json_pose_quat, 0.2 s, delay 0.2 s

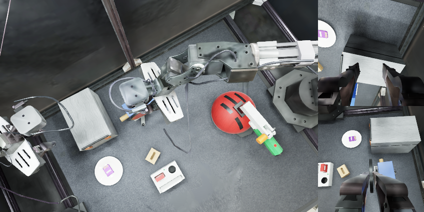R 224 50 219, 1 62 -78, 100 -7 -4, 5. L 296 314 192, 5 -25 -97, 98 22 0, 36. Camera 131 52 753, 15 -8 -99, -51 -86 0
{"right": {"position": [0.224, 0.050, 0.219], "rotation": [0.237, -0.695, -0.640, -0.228], "gripper": 0.005}, "left": {"position": [0.296, 0.314, 0.192], "rotation": [0.101, 0.619, 0.775, -0.082], "gripper": 0.036}}

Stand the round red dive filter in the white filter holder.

{"right": {"position": [0.232, 0.047, 0.199], "rotation": [0.208, -0.667, -0.685, -0.207], "gripper": 0.000}, "left": {"rotation": [0.100, 0.619, 0.775, -0.082]}}
